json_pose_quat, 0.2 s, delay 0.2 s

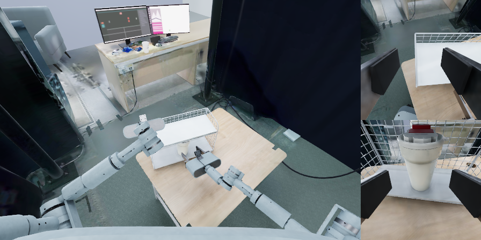R 581 -62 131, 81 43 -41, 47 -88 0, 88. L 581 159 332, 67 14 -73, 28 -96 7, 62. Base. Camera 24 1 946, 71 0 -71, 0 -100 1
{"right": {"position": [0.581, -0.062, 0.131], "rotation": [0.130, -0.814, -0.204, -0.528], "gripper": 0.088}, "left": {"position": [0.581, 0.159, 0.332], "rotation": [0.018, -0.918, -0.147, -0.368], "gripper": 0.062}, "base": [0.000, 0.000, 0.000]}

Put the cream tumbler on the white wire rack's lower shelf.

{"done": true}
